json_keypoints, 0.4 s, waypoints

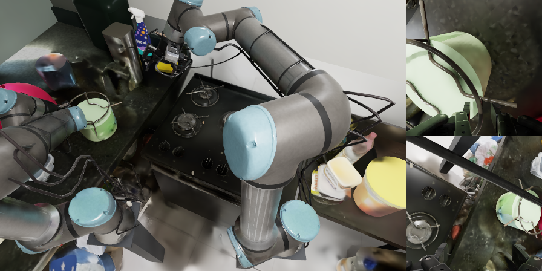R 477 170 404, -4 42 -91, -8 90 42, 88. L 377 560 244, 50 -3 -87, -47 83 -29, 33. Camera -189 -38 1030, 54 4 -84, 6 -100 0
{"right": {"points": [481.9, 119.1, 512.9, 481.6, 121.2, 381.5, 473.1, 218.3, 427.0]}, "left": {"points": [317.8, 563.1, 348.6, 365.1, 582.0, 236.8, 389.7, 538.1, 252.1]}}

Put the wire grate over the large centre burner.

{"right": {"points": [482.1, 119.4, 513.2, 481.7, 121.4, 381.7, 473.2, 218.5, 427.2]}, "left": {"points": [319.2, 563.1, 353.5, 374.1, 568.2, 246.5, 383.5, 551.4, 252.4]}}
